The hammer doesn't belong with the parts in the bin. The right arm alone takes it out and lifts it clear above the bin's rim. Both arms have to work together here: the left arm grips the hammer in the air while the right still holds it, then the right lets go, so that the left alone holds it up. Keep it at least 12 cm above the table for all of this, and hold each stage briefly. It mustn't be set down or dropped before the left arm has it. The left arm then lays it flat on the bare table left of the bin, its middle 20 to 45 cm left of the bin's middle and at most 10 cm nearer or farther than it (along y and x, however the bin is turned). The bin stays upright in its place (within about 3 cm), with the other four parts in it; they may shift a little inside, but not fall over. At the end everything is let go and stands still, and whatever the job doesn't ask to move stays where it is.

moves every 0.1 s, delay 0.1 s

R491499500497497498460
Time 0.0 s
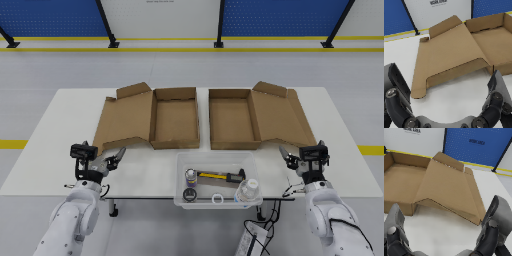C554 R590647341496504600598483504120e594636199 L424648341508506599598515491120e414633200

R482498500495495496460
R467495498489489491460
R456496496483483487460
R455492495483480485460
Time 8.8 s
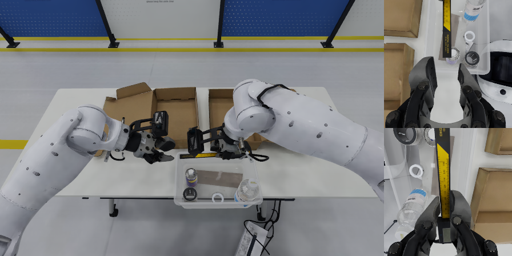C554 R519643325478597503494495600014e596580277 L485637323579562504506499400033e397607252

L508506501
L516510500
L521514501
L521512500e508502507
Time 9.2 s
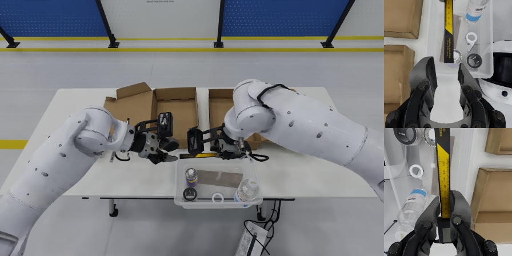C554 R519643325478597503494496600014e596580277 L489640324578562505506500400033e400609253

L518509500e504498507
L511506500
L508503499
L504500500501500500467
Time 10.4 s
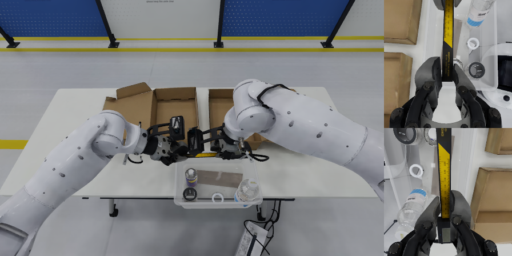C554 R519644325478598503494496600014e596580277 L495644324579562505506500400016e402609256

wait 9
R500500500500500500528
R500500500500500500528
R500500500500500499522
R500500500500500499505e500484502 L498502501
R502494500e502478501 L499502501
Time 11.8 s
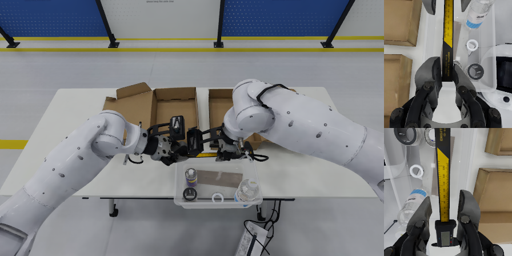C554 R518643325477597503494496600041e596579277 L496643324579561505506500400016e402609256

R508489502
R511479501
R515471501
R520471503e515472492
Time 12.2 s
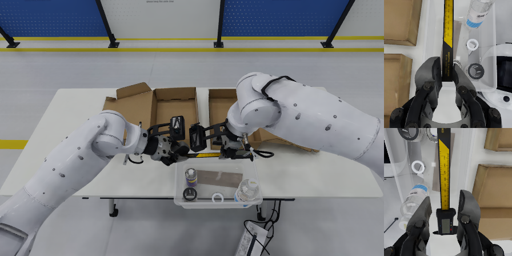C554 R521637325479598503494496600041e598572276 L496643324579561505506500400016e402609256

R524477502e516472490
R526487502
R521493501
R513497500
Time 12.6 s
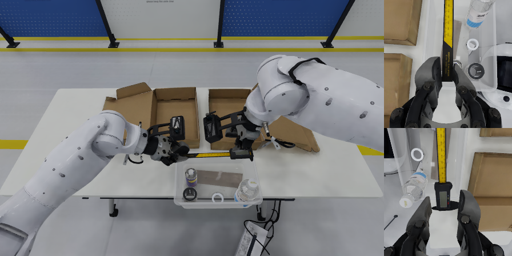C554 R530629326478598503494495600041e604565273 L496643324579561505506500400016e402609256

R509498500e504486495
R504499499e502486497
R504500500
hold
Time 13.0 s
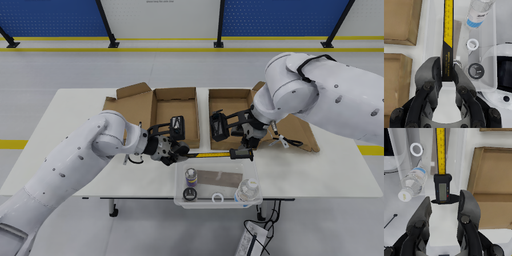C554 R533628326479598504494495600041e606562271 L496643324579561505506500400016e402609256

hold
hold
hold
L493500499
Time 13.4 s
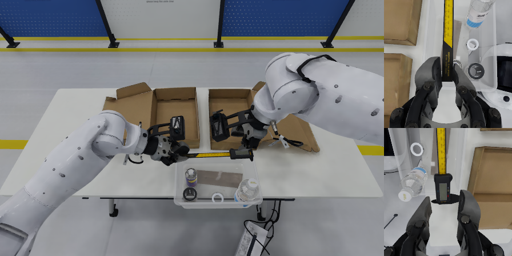C554 R534628326479598503494495600041e606561271 L496643324579561505506500400016e401609255

L486500499
L470499498
L458499497e475483486
L446500498500496501490e468478479
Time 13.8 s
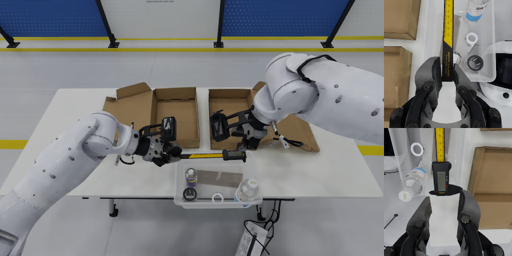C554 R534628326478598503494496600041e606561271 L490643323579561504505500400016e399608254

L440501497499493502490
L438501496499491502490
L439501496500490502490
L439502495500489502490
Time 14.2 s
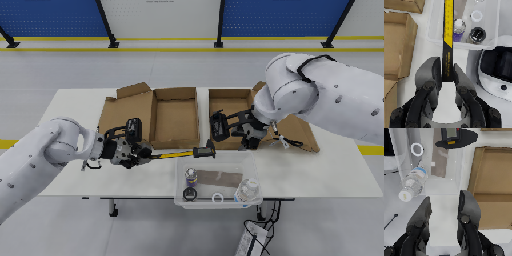C554 R534628326478598503494496600041e606561271 L463644323577563513517500401016e385598242

L439503495499489502490
L439508495499489502490
L438512496499489502490e487475478
L445526496499491502490e492485486
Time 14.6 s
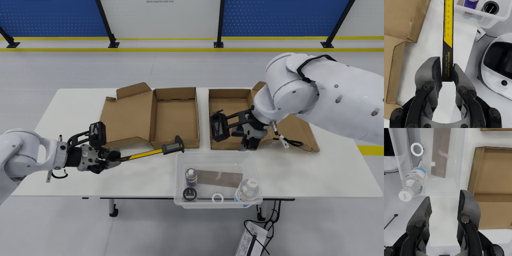C554 R534628326478598503494496600041e606561271 L438645321573564524532500405016e378591231

L452539496499493502490
L471553495498496501490
L485559497
L496557498
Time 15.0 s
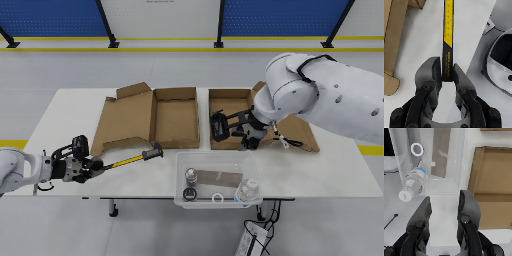C554 R534628326478598503494496600041e606561271 L422662320569566530539501408016e378591228

L497553498
L498542499e511515515
L498534499e509508515
L498521500
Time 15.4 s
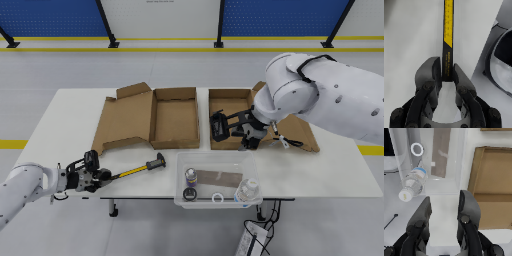C554 R534628326478598503494496600041e606561271 L421682320569566530540500408016e383601233

L500513500
L499507501
L500505500
L500502500e499495505
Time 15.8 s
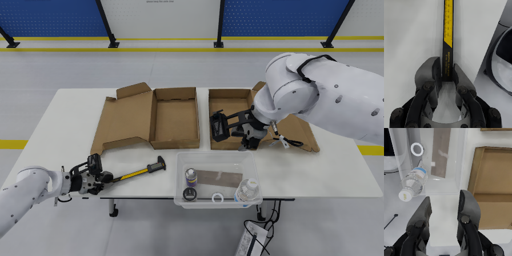C554 R534628326478598503494496600041e606561271 L421688320569566529540500408016e385603235

Le499494505
L498500499
L498500500
L498500499
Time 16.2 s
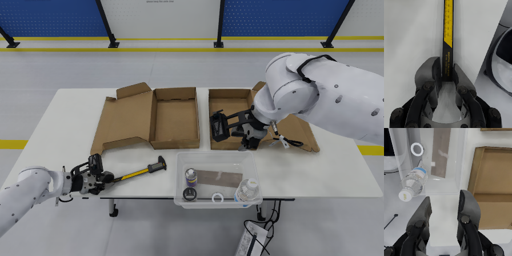C554 R534628326478598503494496600041e606561271 L421688320569566529539500408016e384602236

hold
hold
L500500500500500499522
L500500500500500500522
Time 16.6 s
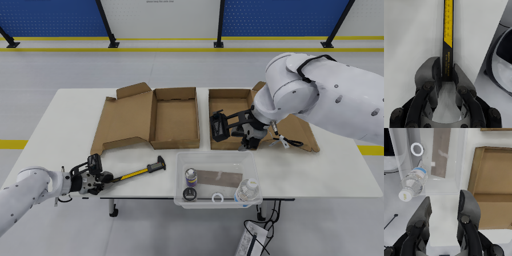C554 R534628326478598503494496600041e606561271 L421688320569566530540500408018e384602236

L500500501500500500517
hold
L499492500e495489502
L498484498e491483499
